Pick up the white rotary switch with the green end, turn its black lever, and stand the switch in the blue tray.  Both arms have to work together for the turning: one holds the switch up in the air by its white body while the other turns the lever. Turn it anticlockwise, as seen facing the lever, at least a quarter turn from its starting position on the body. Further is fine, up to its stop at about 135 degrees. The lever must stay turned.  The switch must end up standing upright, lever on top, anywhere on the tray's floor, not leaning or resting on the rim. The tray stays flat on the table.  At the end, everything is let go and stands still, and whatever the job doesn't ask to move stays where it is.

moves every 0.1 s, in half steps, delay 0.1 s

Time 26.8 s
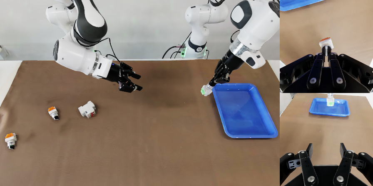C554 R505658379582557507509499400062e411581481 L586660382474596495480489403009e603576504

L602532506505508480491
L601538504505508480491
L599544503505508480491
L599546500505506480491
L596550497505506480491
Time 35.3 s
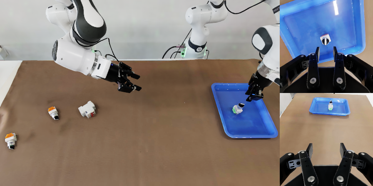C554 R505658379582557507508500400062e411581481 L633683381501600500476500403037e609579492

L497490506
L497490506
L497490506
L497490506
L497490506
L499490504
L499492504
L499494504
L499496504
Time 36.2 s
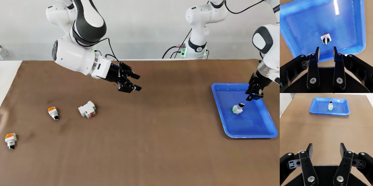C554 R505658379582557507508500400062e411581481 L633682381500600500476500403037e609578492

L500498503
L500498503
hold
hold
hold
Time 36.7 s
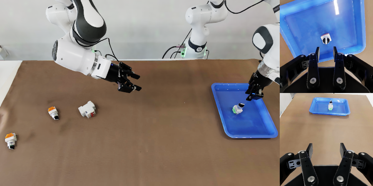C554 R505658379582557507508500400062e411581481 L633682381500600500476500403037e609578493

hold
hold
hold
hold
hold
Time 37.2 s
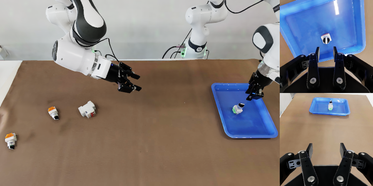C554 R505658379582557507508500400062e411581481 L633682381500600500476500403037e609578493

hold
hold
hold
hold
hold
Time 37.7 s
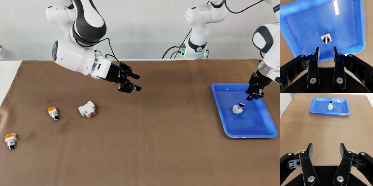C554 R505658379582557507508500400062e411581481 L633682381500600500476500403037e609578493

done
